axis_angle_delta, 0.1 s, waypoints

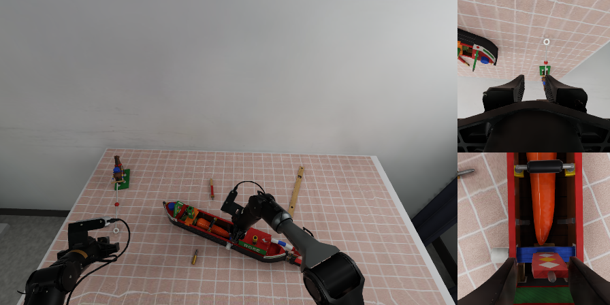R 366 -43 93, 12 32 -94, 93 -37 -1, 40. L 253 342 217, 68 13 -73, -18 98 0, 29. Camera -43 -37 890, 70 2 -71, 3 -100 0

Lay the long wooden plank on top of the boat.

right position: -0.5 -1.8 7.6; rotation: -0.46 -0.75 -0.48 1.6; gripper: 4.0
left position: 0.0 0.1 0.0; rotation: -0.37 0.23 0.90 0.6; gripper: 3.1
